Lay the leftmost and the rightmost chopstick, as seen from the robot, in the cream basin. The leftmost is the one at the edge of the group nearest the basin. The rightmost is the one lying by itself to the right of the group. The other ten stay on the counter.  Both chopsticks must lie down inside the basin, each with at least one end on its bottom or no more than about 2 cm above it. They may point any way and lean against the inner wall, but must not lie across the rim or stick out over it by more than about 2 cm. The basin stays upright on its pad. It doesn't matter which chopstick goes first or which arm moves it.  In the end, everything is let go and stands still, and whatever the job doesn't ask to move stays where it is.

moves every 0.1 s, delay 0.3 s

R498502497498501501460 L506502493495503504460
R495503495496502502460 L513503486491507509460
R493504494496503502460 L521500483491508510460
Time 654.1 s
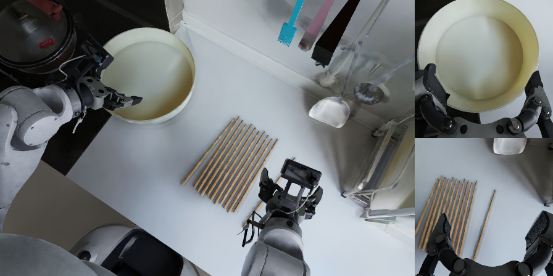C574 R549679279530559575592502462121e492678170 L447678339555560558573498432121e372674246

R493505494496503502460 L523500481492508510460
R492507493495503502460 L524502480493507509460e510497528
R491508493495503502466 L524503479494506507460e508496525
R491508493496502502482 L521504480496505506474
R492509493496502503493 L520504482496503505488
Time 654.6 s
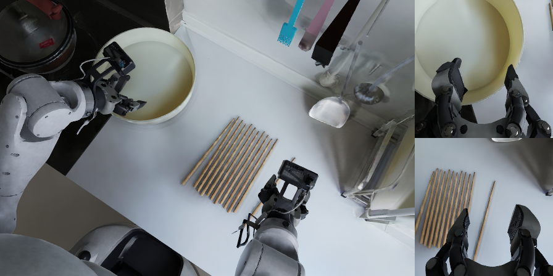C574 R546682276532566567590501456049e490679170 L457680330549578540565498424045e376673258

R492510493496503503500 L520506481498503506500e480481549
R492510494496503502500 L520507480499504506500
R492510494496502502500e500499496 L523508477499503504500
R492510494496502502500e501499495 L522509479499501503500
R494511493496502502500 L522510477
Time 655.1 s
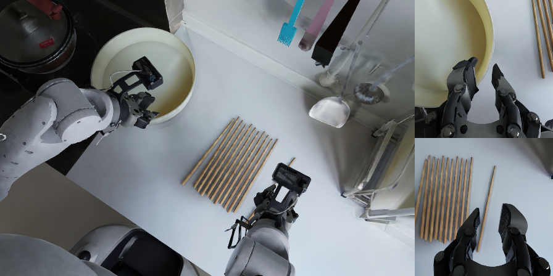C574 R543687272533573560588501452031e488679170 L468683319543585531562497421020e373668274

R494512493496502502500 L522510477500500502500e514496510
R494513493496503502500 L523511476499499501500e516496509
R493513494496503503500 L523511479501499501500
R493513495496502503500 L523513478501497500500
R494513495496502503500 L523514476500497500500
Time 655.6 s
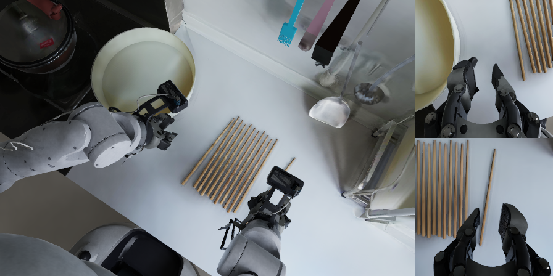C574 R540693269533578554585500448031e487678169 L479689308540587530563498422020e379666280

R494513495496503503500 L521516477500496500500e519503493
R494513495496503503500 L520517480500495500500e518504490
R495508498498501502500 L513511488
R497507498498501501500 L510511490499497500500
R498508498498502502500 L509514492499495500500
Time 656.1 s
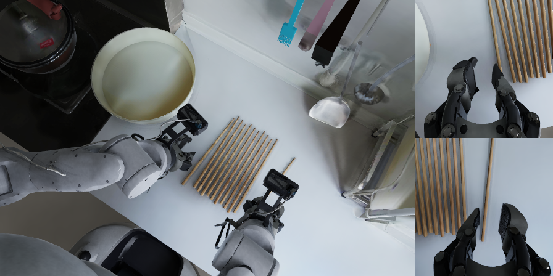C574 R538699266531583546582501443031e486679169 L490696298537586534569499428020e388667277

R497508498498501502500 L508514489499496501500
R498505499498501501500 L506511492500497501500e510508478
R498507499497502502500 L505510495499497501500e509508475
R498508500497502503500 L502510495497497501500
R499508500498502502500 L501508499499497501500
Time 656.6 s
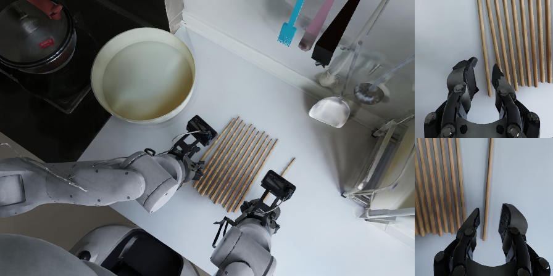C574 R537702265531585543581500442031e485679170 L494702294534586537573500432020e394669272

R499507500498502502500 L502507500499497500500e506504483
R498507500497502502500 L502507498e506505479
R499507501497502502500 L501508496498497501500
R499505501 L501506498499497501500
R499502501 L501502499
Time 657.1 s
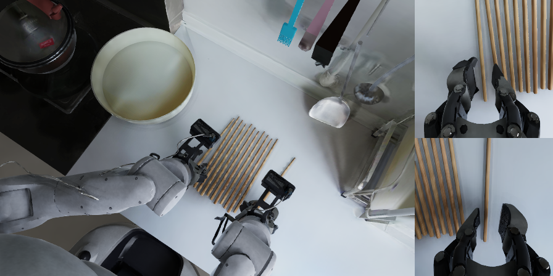C574 R537706265529588537579500439031e484679172 L495706293532588536576499436020e397671264

Re494500503 L501500501e502501492
Re494500503 Le502501492
hold
hold
hold
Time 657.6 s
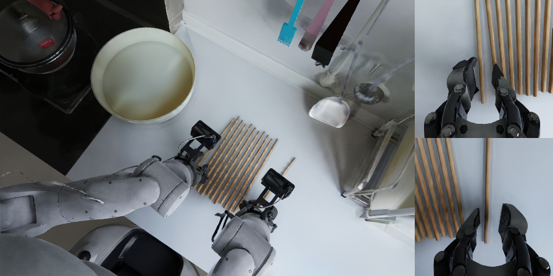C574 R536707265528589536579500438031e484679174 L495707293530588536578499438020e398672260

hold
R498502501 L497502502499500501500
R496504503499500501500 L494504504
R495504503 L493504505
R497501503 L495503504e499502490
R498503502 L498504501e502502487
R499506501e492500504 L500507498
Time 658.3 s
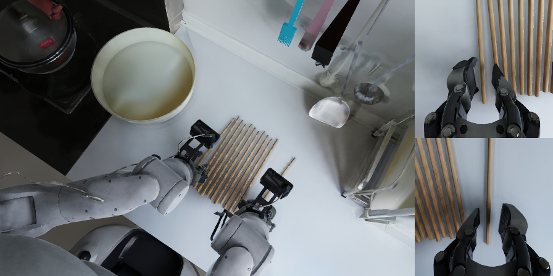C574 R535709265527590535578500438031e483679175 L494708294530589535578499438020e398672259

R499507500e491500504 L499508499
R499507500 L499506499
R500503500 L500503499
R499503499 Le502500495
R499503499 Le502500495
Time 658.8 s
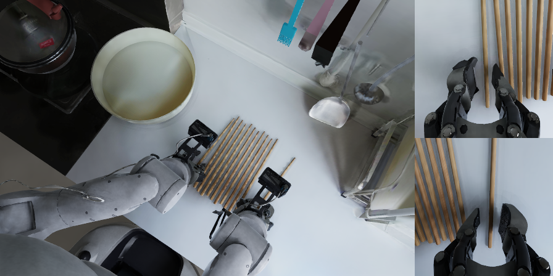C574 R535711266528589536578501438031e480679176 L493711295529589536578499438020e397673256

R499503499
R499503499
R499503498
R498503498
R498503499
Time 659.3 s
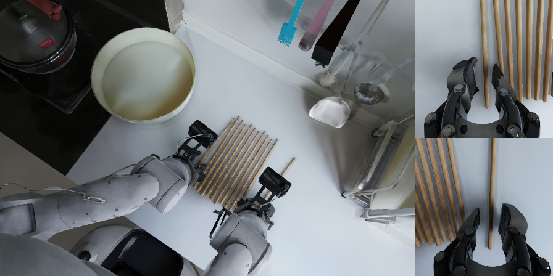C574 R535711267528589536578501438031e480679176 L494711295530589536578499438020e398673255

R499503499499500501470 L499501500499500501480
R499503498499500501470 L499501500499500501480
R497503499499500501482 L500501500499500500491
R497502499
R497502499
R498502499
R497489500500499500496 L500487500501500499496
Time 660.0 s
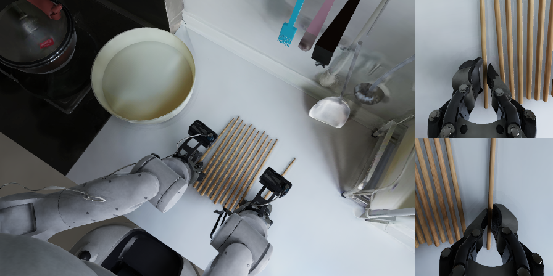C574 R536711266528589535578500438005e480679176 L494711295529589535578499438005e398673255

R497475500501499499496 L499473501502500498496
R498463505506498496496 L499463504506501496496
R497460507508497494496 L498460507508500494496
R493462508508495494496e490499498 L495461509509500493496e493503488
R490464511509493494496e488499500 L492463511509500493496e491504483
R492479508506496497496 L495480505504499495496
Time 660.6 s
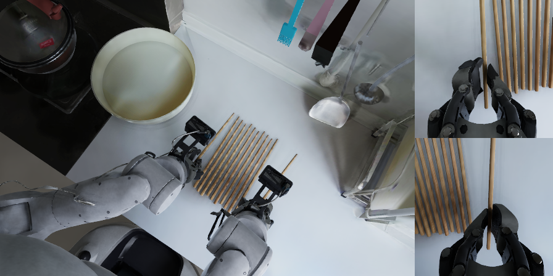C574 R534699267531586541580500440005e480679176 L492699296533585540578499438005e397673255

R497493502 L499493502
hold
hold
hold
hold
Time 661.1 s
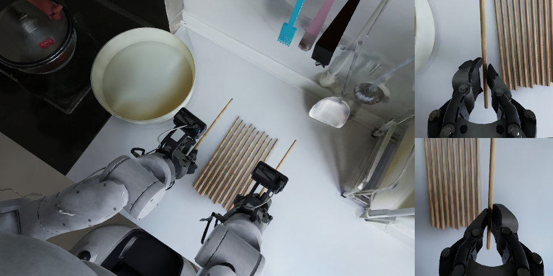C574 R532690270532581549583500445005e478679176 L490690298539580546578499437005e394674252

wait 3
R495492505502498499496 L495491506501500499496
R491485510503496498496 L490482512503500498496
R486483516503495498496 L484482519
R483485519501495499496e491499519 L481485523e496501494
R480490521500493500496e488498522 L478491527e496501491
R479494523501493501496 L478497524
R479498523501493501496 L477500525
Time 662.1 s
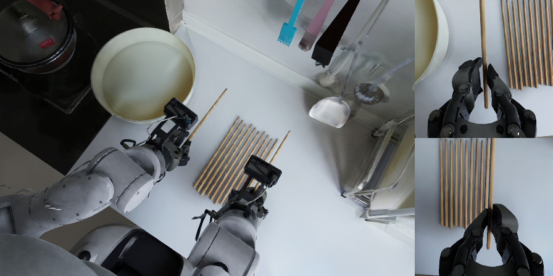C574 R527684275531579553587499450005e477679179 L484683305540578549577500437005e391674254

R479500523500493500496 L477500527
R479500523500493500496 L476500527e492500500
R479500523500492500496e495498515 L476500526e493500499
R480500523500492500496e496497515 L477501525
R479500523500493501496 L477500526
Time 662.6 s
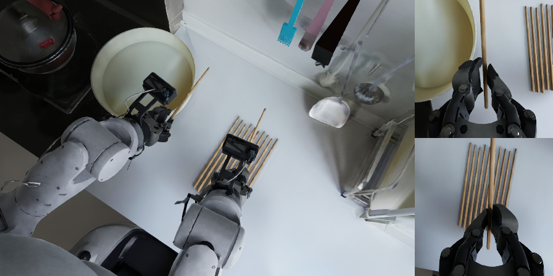C574 R517683285524579556592500460005e475678187 L474682317540578548578499437005e387674254

R479499523500492501496 L476500527
R479499523500492500496 L477499527
R480500523500492500496 L476501527498500501496
R479500523501492500496 L476502527497500502496
R479500522501492500496e510498513 L477507527497499504496
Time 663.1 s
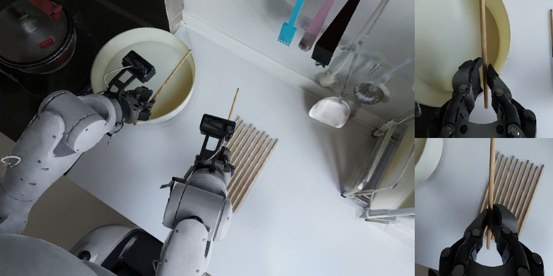C574 R506682298515579559597500475005e475677195 L462682331540578548578499437005e382674258

R478500522500492500496e513498515 L479512525495499504496
R482500522500492499496 L482519521494500504496e489493521
R482500522500492500496 L485522518495499505496e487493520
R488500514500496500496 L490516510497500504496
R490499512500497500496e511498509 L497515504497501502496
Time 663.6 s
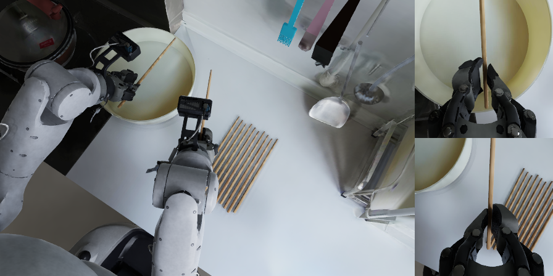C574 R495682309506579561599500490005e478676201 L451687343536584541578498437005e379672265

R489501512500496500496e514498510 L498517504497500502496
R492501512500496499496 L497517503497500502496e492496509
R493501509499497499496 L499512502e490495510
R493500508500497500496 L498510502499500502496
R493500507e511498505 L500509500
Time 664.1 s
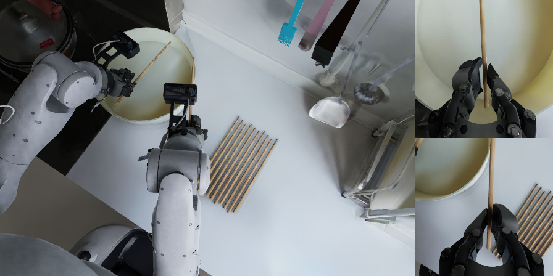C574 R489682316501579562600501498005e482674207 L449696347532587537578498438005e376670270

R495501506500498500496e514498505 L501508500
R498501505 L501508499499501501496e492495508
R497501505500499499496 L500509498e491494510
R495501505500498500496 L498508501499500502496
R496500505e510498505 L500507500
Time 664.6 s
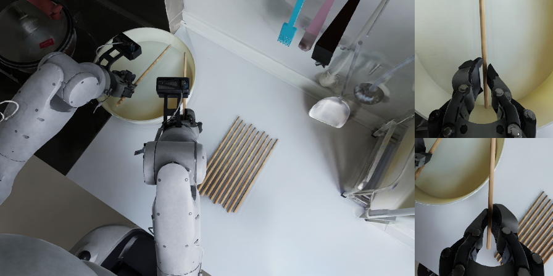C574 R486682320499579562600500502005e485673209 L448701347530588535578498438005e373669272

R498500503e510498503 L501503500
R502501501 L502501500e497498504
R501502500 L502500499e497498504
hold
hold
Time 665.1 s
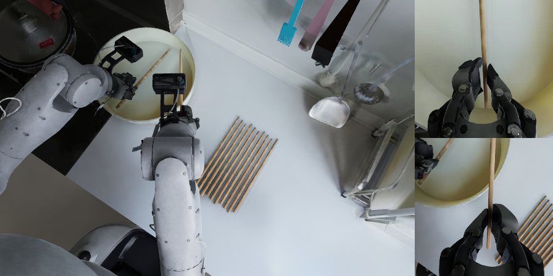C574 R484682321497579562600500504005e487672211 L448703348529589535578499438005e371668274

hold
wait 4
R497500503500499500496 L500500500500500500536
R494500506500498500496 L500500500500500500536
R491499509500497500496 L497489499503503497526
R490498510500497500496e508494510 L493478497507507494507e470494497
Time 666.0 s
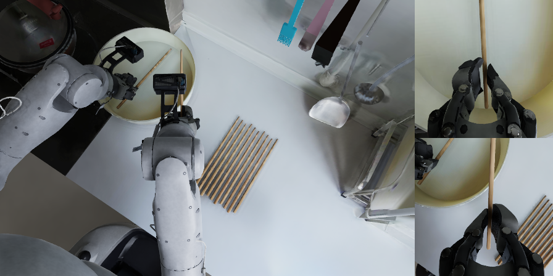C574 R484683322497579561600500504005e488672212 L448703347529589535578499438013e369667274

R489498512500496500496e510493512 L485475494508507493500e461491493
R491499513500496499496 L480477492507506495500
R488500515500496499496 L480480491506505495500
R484498516500495500496 L480482491506505495500
R483498517500495500496e506488517 L479485490505504496500
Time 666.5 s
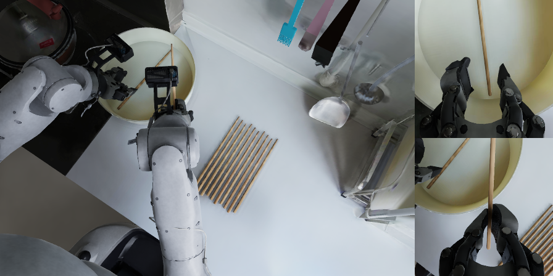C574 R480683326494579561600501509005e490670215 L445694345540583539572498431039e360665272

R483498517499496500496e508486519 L479486491504504496500e471488484
R485499518497496498496 L481487491503504496500e473488484
R483498520497496499496 L480489492503503497500
R479500521496495499496 L482491492503502497500
R480504520495495499496e500473528 L482492493503502498500
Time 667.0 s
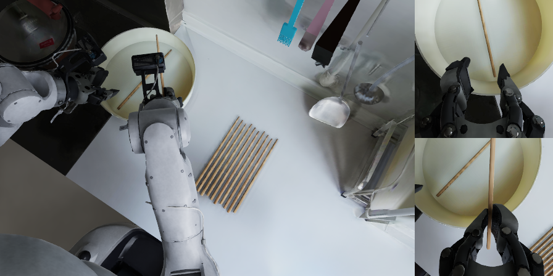C574 R472684336490581558599500517005e491663225 L434684339552574542565498424039e344660263

R483512517494497499496e502474525 L484493493502502498500
R491520514494499496496 L485494494502501498500
R494514507496500498496 L490497496
R494513503497499499496 L493499497500500499500
R496515503497499499496e502489508 L494498497
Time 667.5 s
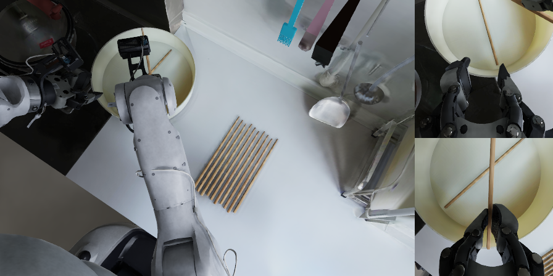C574 R464689345488586550598500522005e489653235 L426680336557569544561499421039e337657255

R496517501496500499496e503488509 L494498497500501499500
R501512502497500498496 L495498498
R501510501 L493498498501500499500
R498507501 L492498496
R498507500 L492499496501501499500
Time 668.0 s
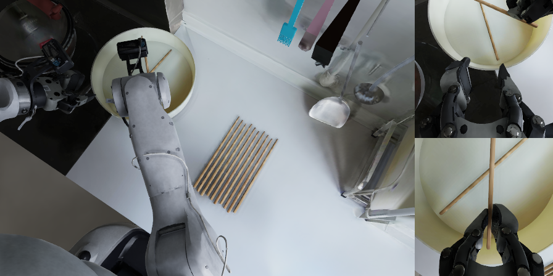C574 R462697346490589545598500522005e488648239 L424679334559568543560498420039e334655251

R497507500499499500496 L493498497
R497508499e502492505 L492498497
R497506500499500500496e503492505 L493498496500500499500
R504505501 L494499497
R502502501 L496500499
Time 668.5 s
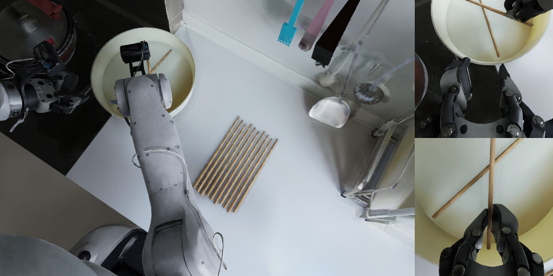C574 R460701347488589543597502523005e487647240 L420677333560567543559499419039e332654247

hold
R497499500
R497499500
R498499500
R498499500
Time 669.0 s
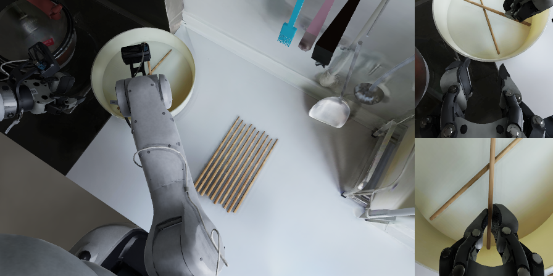C574 R462702347490590543598501522005e488645241 L419677332561566543559498419039e332653246

R498499500
R498499500
R497499500
R498500500
hold
hold
hold
R499500500499500500537
R499500500499500500537
R500498500500500500527
R500499500500500500509
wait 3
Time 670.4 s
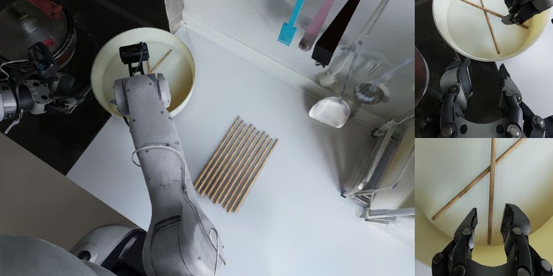C574 R461702347489590543597501523040e488645242 L419677332561566543559498419039e332653245

hold
R501485498501500500500
R501471496503500500500
R503463492504500501500
R505464486504500501500
R508462478504500500500
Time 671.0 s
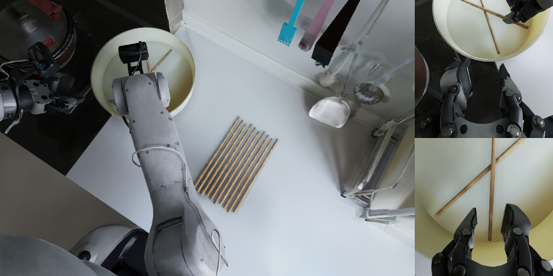C574 R461696346489589544597501522040e491646240 L419677332561566543559498419039e332653245

R509461472504500500500e537506487
R506477483e527500493
R506494496
R502501499
hold
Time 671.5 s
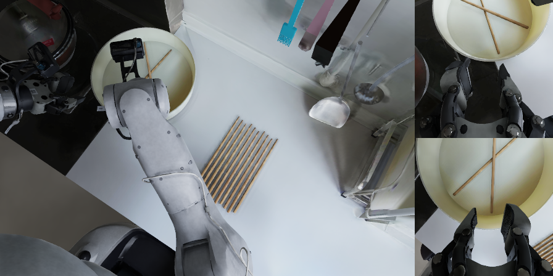C574 R463679336488587548598501522040e501650236 L419677332561566543559498419039e332653245

hold
hold
hold
hold
hold
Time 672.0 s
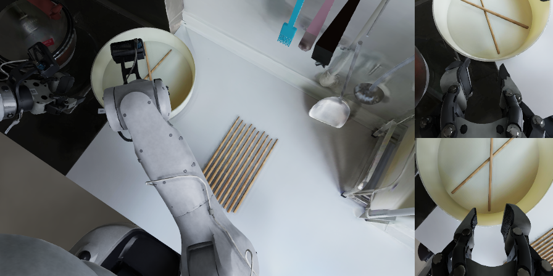C574 R464679336489587549597500522040e503650235 L419677332561566543559498419039e332653245

hold
hold
hold
hold
hold
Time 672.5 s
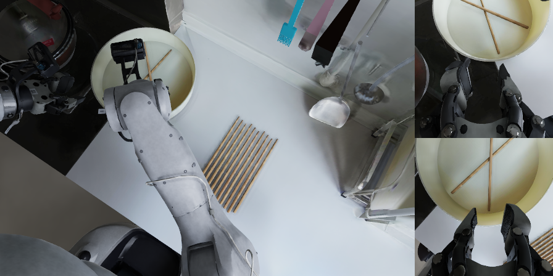C574 R464679336489587549597500522040e504650235 L419677332561566543559498419039e332653245

hold
hold
hold
hold
hold
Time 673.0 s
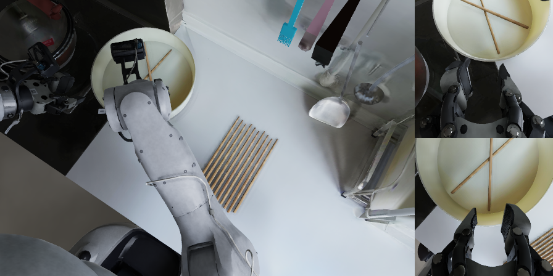C574 R464679336489587549597500522040e504650235 L419677332561566543559498419039e332653245

done
